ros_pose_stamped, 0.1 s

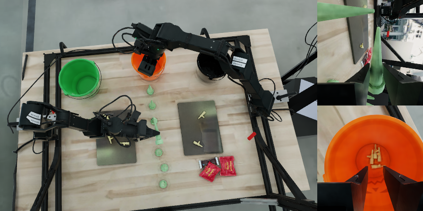R 254 -9 126, 15 27 -95, 88 -48 0, 21. L -65 -1 102, -17 -95 -27, -1 -27 96, 17. Camera -194 -6 1035, 25 -2 -97, -11 -99 -1
right_pose: {position: {x: 0.2540, y: -0.0089, z: 0.1256}, orientation: {x: -0.851, y: -0.502, z: -0.133, w: 0.079}}
right_gripper: {position: 0.0210}
left_pose: {position: {x: -0.0653, y: -0.0009, z: 0.1018}, orientation: {x: 0.794, y: -0.055, z: -0.065, w: 0.602}}
left_gripper: {position: 0.0172}

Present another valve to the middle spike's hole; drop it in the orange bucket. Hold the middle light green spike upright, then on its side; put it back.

right_pose: {position: {x: 0.2532, y: -0.0099, z: 0.1287}, orientation: {x: -0.850, y: -0.502, z: -0.136, w: 0.084}}
right_gripper: {position: 0.0214}
left_gripper: {position: 0.0000}
